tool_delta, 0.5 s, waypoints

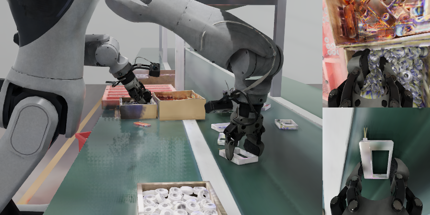R 196 304 934, -9 98 19, 91 0 42, 61. L -58 270 1453, 52 80 29, 1 33 -94, 19. Camera 309, 0 19 98, 100 0 0

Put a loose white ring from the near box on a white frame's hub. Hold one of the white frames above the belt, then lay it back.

R519494474484497500459 L538510463480501498481
